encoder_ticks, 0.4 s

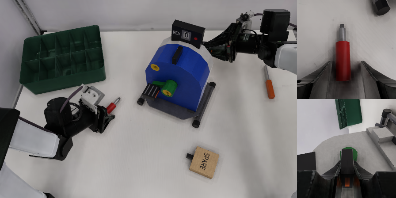R joints 2 123 85 5 -61 62, 487 -123 174, 39 89 -26, -10 -24 -97, 16. L joints -5 101 19 53 29 15, 336 202 19, 72 -55 -42, -60 -80 1, 46. Camera -3 6 703, 50 7 -86, 4 -100 -5
2074,3442,3016,2108,1359,2752,16,1992,3200,2259,2649,2373,2217,46

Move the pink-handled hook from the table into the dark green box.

2074,3442,3016,2108,1359,2752,4,2002,3138,2255,2639,2380,2224,46
